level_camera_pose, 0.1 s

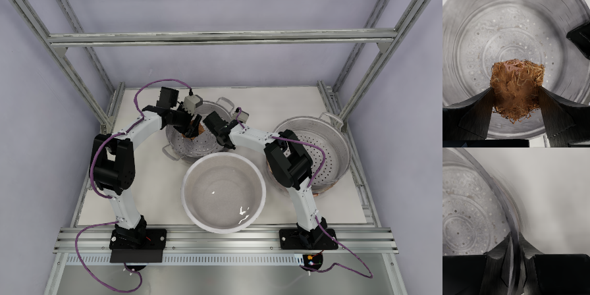R 19 898 566, 21 76 62, 88 13 -46, 9. L -141 839 592, 52 74 42, 69 -9 -72, 65. Camera 953, -2 86 51, 100 2 0
R505725391521576562588513454009 L465710398552574542569491428065

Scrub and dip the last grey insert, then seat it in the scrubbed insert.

R505725391521576561587513453000 L462702388554573541567492426024
